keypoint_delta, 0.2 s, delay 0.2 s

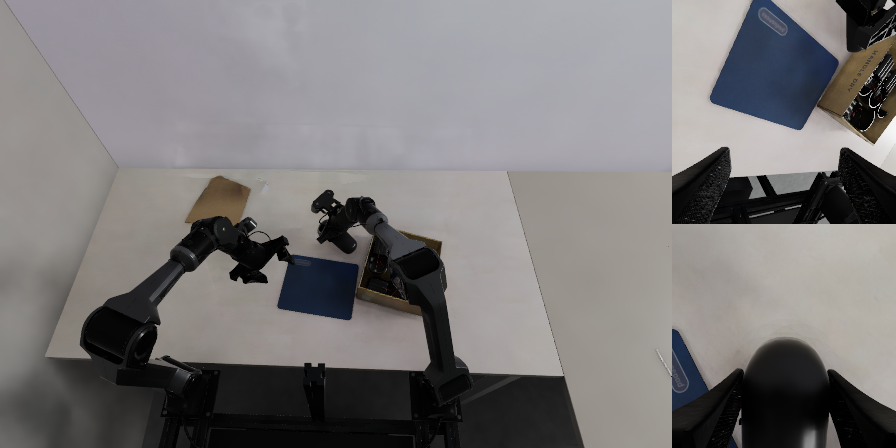R 2 989 624, -36 89 28, 65 2 76, 59. L -128 857 420, 51 86 4, 80 -50 34, 80. Camera 1053, 2 84 54, 100 -2 0

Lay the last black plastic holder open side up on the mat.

R501494499515501515490499486 L500500500496502498503498502
